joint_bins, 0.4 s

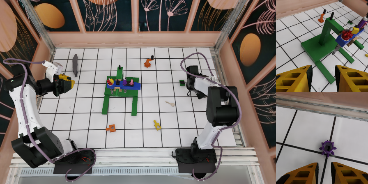R joints 2 102 58 -30 43 72, 346 -411 67, 20 -68 -71, -97 -24 -4, 17. L joints 28 74 72 -70 60 53, 281 290 283, 54 -70 -47, -68 -69 25, 29. Camera -167 -5 967, 49 -1 -87, -1 -100 1

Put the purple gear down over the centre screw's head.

128 130 130 126 128 129 46 128 128 128 128 128 128 80
